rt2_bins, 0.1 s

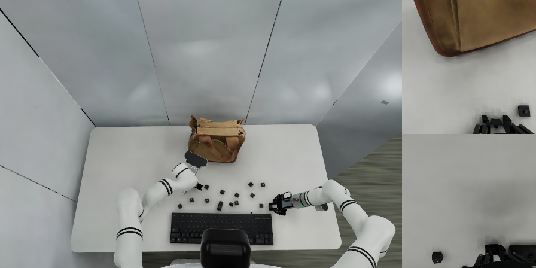R 302 -247 21, 0 50 -87, -100 0 -1, 16. L 395 100 18, 15 -9 -98, -44 -90 1, 28. Camera 67 53 1246, 43 2 -90, 2 -100 -1

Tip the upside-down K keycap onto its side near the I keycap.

0 128 128 128 128 128 128 140 128 128 128 128 128 128 214
